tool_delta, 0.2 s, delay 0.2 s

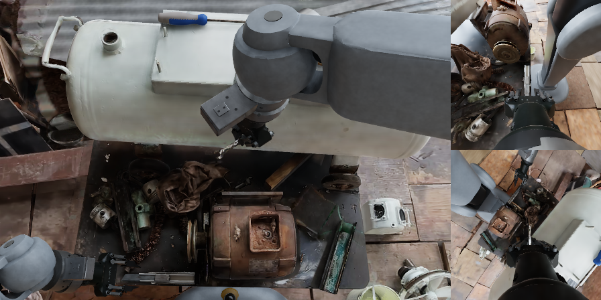R 25 630 279, -11 99 9, -58 -14 80, 8. L -215 950 58, 51 86 0, 0 0 -100, 43. Camera 1013, 0 92 38, 100 0 0

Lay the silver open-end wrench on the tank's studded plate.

R493588442491507527492 L500500500500500500501
